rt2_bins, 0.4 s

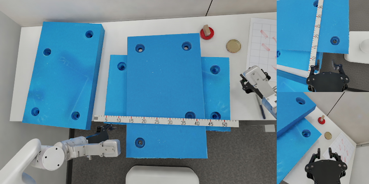R 662 -320 167, 75 16 -64, 53 -73 44, 29. L 439 173 174, 20 -51 -84, -98 -12 -16, 43. Camera 460 4 894, 19 11 -98, 0 -99 -11

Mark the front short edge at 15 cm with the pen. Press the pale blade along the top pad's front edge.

0 106 98 122 148 134 110 151 138 132 128 119 134 120 103
